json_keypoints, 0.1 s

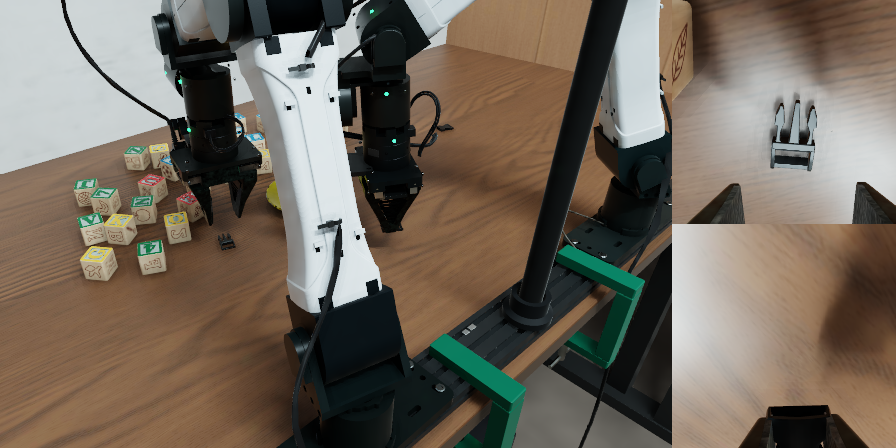R 196 9 50, -7 -5 -100, 83 -55 -3, 18. L 354 166 51, -1 1 -100, -21 -98 -1, 38. Camera -212 458 456, 62 -54 -56, -65 -76 0
{"right": {"points": [204.1, 14.8, 169.6, 179.9, 19.7, 50.6, 211.8, -1.2, 49.4]}, "left": {"points": [354.9, 164.2, 170.7, 347.5, 137.4, 50.5, 359.8, 193.9, 51.0]}}

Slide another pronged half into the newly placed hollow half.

{"right": {"points": [204.6, 32.3, 177.7, 193.8, 33.7, 57.8, 212.7, 27.1, 57.7]}, "left": {"points": [346.1, 169.8, 169.0, 336.1, 143.7, 48.9, 354.0, 197.3, 49.0]}}
